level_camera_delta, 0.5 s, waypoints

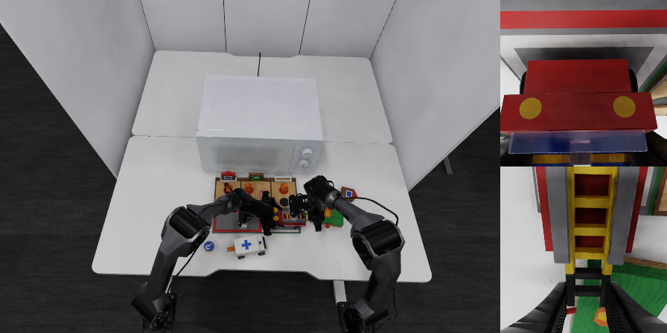R 259 1006 409, 18 98 -2, 0 2 100, 30. L 132 1027 408, 71 71 0, -1 1 100, 62. Camera 1073, 2 85 52, 100 -2 0

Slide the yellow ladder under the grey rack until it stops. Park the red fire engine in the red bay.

R487501500501499505488 L499500500501501500488
